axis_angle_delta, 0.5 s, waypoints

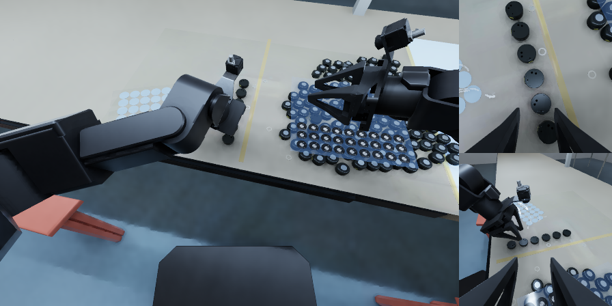R 493 -136 161, 46 82 -34, 87 -49 0, 38. L 524 26 49, 48 -26 -84, -48 -88 0, 39. Base. Camera 217 24 422, 50 0 -87, 0 -100 0

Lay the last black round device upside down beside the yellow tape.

right position: 0.0 0.0 0.0; rotation: 0.78 -0.39 -0.48 0.3; gripper: 3.9
left position: 0.2 2.9 4.6; rotation: -0.49 -0.81 0.32 1.6; gripper: 4.0
base: 0.0 0.0 0.1
